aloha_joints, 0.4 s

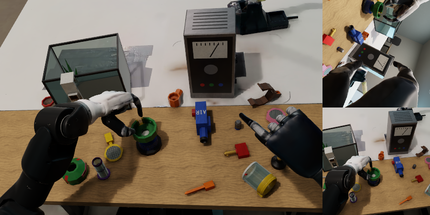R joints -20 -61 42 -7 -56 -4 -52, 395 -209 187, 59 73 -36, -6 48 88, 58, tips -18 66 182, -20 143 190, -26 87 129, -44 91 126, -64 96 121. L joints -35 8 -20 -18 76 31 -72, 448 49 97, -2 -45 -89, 99 -15 6, 38, tips 10 91 158, 9 158 163, 19 114 109, 37 109 105, 54 114 103. Camera 12 -189 710, 60 23 -76, 19 -97 -14
[-0.606, 0.133, -0.355, -0.312, 1.334, 0.549, -1.255, 0.48, 0.010, 0.091, 0.158, 0.009, 0.158, 0.163, 0.019, 0.114, 0.109, 0.037, 0.109, 0.105, 0.054, 0.114, 0.103, -0.355, -1.063, 0.740, -0.121, -0.979, -0.076, -0.899, 0.68, -0.018, 0.066, 0.182, -0.020, 0.143, 0.190, -0.026, 0.087, 0.129, -0.044, 0.091, 0.126, -0.064, 0.096, 0.121]

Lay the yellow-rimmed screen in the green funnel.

[-0.652, 0.273, -0.448, -0.383, 1.279, 0.433, -1.223, 0.44, 0.010, 0.091, 0.158, 0.009, 0.159, 0.163, 0.019, 0.114, 0.109, 0.036, 0.109, 0.105, 0.054, 0.114, 0.103, -0.355, -1.063, 0.740, -0.121, -0.979, -0.076, -0.899, 0.74, -0.018, 0.066, 0.182, -0.020, 0.142, 0.190, -0.026, 0.087, 0.129, -0.044, 0.091, 0.126, -0.064, 0.096, 0.121]
